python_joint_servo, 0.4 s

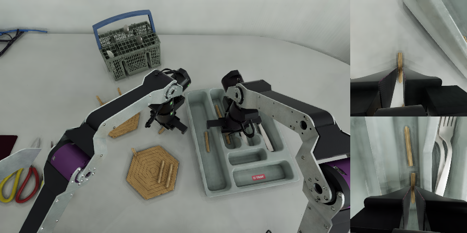R joints 13 122 82 -49 0 6, 378 -211 19, 1 -1 -100, 12 -99 1, 8. L joints -36 148 127 -68 0 3, 404 6 13, 1 -1 -100, -61 -79 0, 7. Camera 104 -37 634, 48 1 -88, 2 -100 0
right.servo_j([0.221, 2.127, 1.426, -0.853, 0.000, 0.107])
right.gripper.move(0.008)
left.servo_j([-0.624, 2.578, 2.208, -1.192, -0.001, 0.050])
left.gripper.move(0.007)

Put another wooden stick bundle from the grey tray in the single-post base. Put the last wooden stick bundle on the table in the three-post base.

right.servo_j([0.222, 2.118, 1.470, -0.914, -0.002, 0.108])
right.gripper.move(0.000)
left.servo_j([-0.623, 2.581, 2.263, -1.242, -0.001, 0.050])
left.gripper.move(0.000)
